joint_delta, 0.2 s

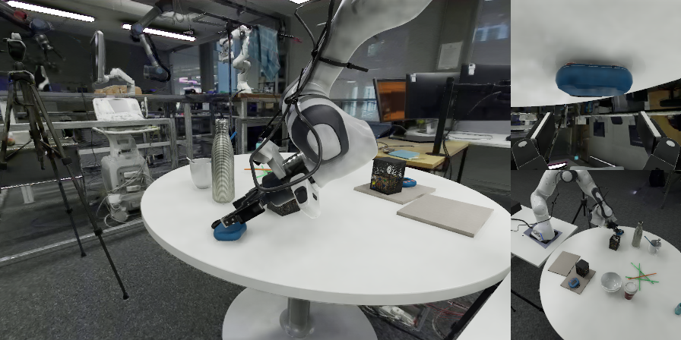R joints 51 36 -16 -118 156 147 25, 549 400 50, 57 61 -55, -73 68 0, 87. Camera 71 625 300, 82 -51 -26, -53 -85 1

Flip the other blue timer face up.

R510538490528508494506501
